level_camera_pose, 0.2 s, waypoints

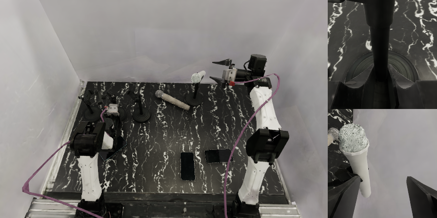R 248 609 646, -92 15 36, 8 -83 56, 68. L -263 904 604, -1 7 100, 100 6 0, 15. Camera 943, 2 82 57, 100 -2 0
R562652412408515536508417556068 L434726401499507600600506500015

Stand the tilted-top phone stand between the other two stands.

L433725401499505600600506501000
